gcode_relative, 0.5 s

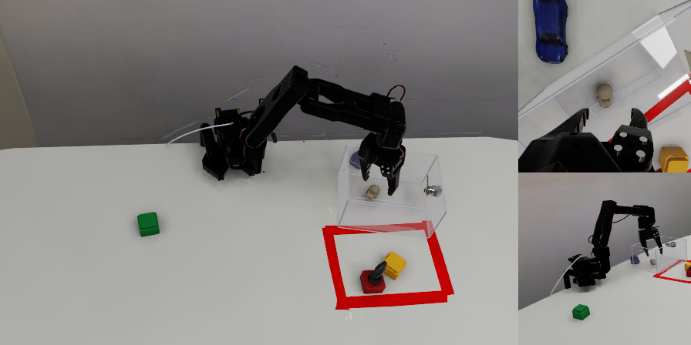R 88 230 50, 1 1 -100, 78 63 1, 41. Camera 528 -120 730, -58 18 -79, 22 97 6

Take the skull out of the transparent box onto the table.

G91 G1 X-0.1 Y4.5 Z-16.7 A-0.2 B0.1 C0.1 S40.0
